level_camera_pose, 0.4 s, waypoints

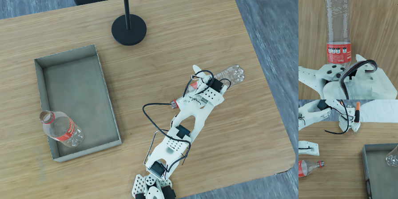R 177 729 259, 14 98 15, 45 7 -89, 98. Camera 810, 1 95 32, 100 -1 0
R544682315514598515545507411098

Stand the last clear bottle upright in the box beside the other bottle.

R544692315513598513545506411099
